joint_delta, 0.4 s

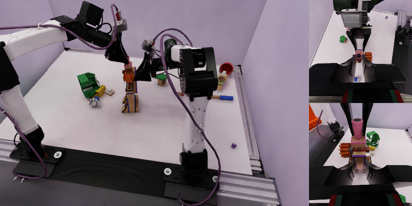R joints 18 110 85 -39 -79 -62, 337 -32 189, -22 96 -15, 98 22 -2, 31. L joints -32 94 92 -35 39 26, 331 0 274, 21 -86 -47, -97 -23 -1, 18. Camera -346 -219 727, 70 11 -71, 15 -99 0

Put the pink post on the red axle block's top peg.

R498516493512531524489 L504497480509499494486
